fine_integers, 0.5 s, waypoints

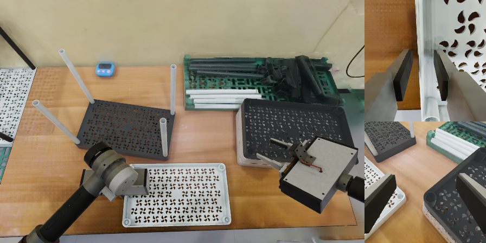R 464 -183 193, 60 55 -58, 67 -74 0, 51. L 382 200 24, -11 -1 -99, 0 -100 0, 19. Camera 287 68 718, 44 -5 -90, -2 -100 5
46372,-18271,19348,-23624,-9193,-12175,5100,38181,19966,2444,31319,9,-1711,1863

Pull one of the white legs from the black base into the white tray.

46171,-18265,19140,-23624,-9180,-12194,5096,38181,19966,4244,31307,-45,-1654,2796
